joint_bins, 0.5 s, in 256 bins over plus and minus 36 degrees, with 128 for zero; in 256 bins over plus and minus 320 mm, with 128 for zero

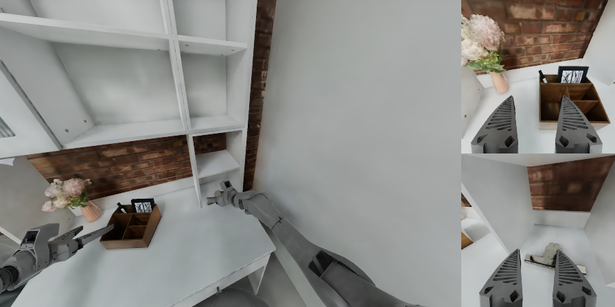R joints -33 -8 -34 -87 19 -43 4, 634 115 71, 62 53 -58, 61 -79 -8, 92. L joints 94 26 -50 -106 -30 27 -33, 388 618 136, 84 5 -53, 6 -100 0, 119. Base. Camera 47 24 716, 87 -1 -49, 0 -100 1

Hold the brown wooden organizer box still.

115 76 107 65 166 114 152 200 128 128 128 128 128 128 128 253 128 128 128
